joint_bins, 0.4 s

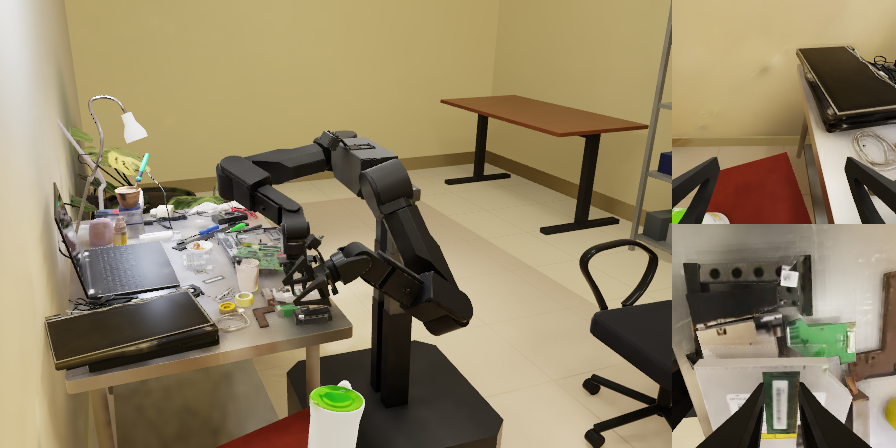R joints -83 -10 107 -107 -88 -34 64, 357 170 52, 2 19 -98, 99 -11 0, 26. L joints -17 -32 41 131 51 -3 -60, 431 411 174, 93 -1 -37, 0 -100 3, 99. Torso joints 140. Base. Camera 739 1658 806, -29 -89 -34, -95 31 0

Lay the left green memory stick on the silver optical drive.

128 128 128 128 128 128 128 92 128 128 128 128 128 128 128 253 128 128 128 128
